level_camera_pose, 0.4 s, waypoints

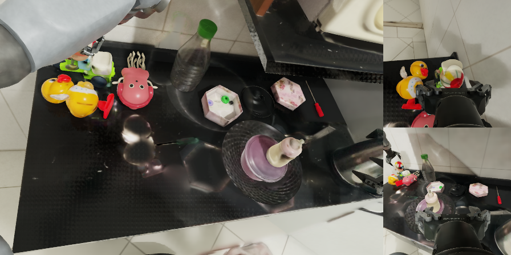R 623 449 233, -43 57 70, 87 6 49, 101. L -127 513 524, -41 85 33, 5 -34 94, 101. Camera 690, 27 83 49, 95 -31 0
R656612308457557570587506549101 L468628381459585533505466594101

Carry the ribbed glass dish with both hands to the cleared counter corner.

R657619306454555569589526539082 L489620365474583549525457586088
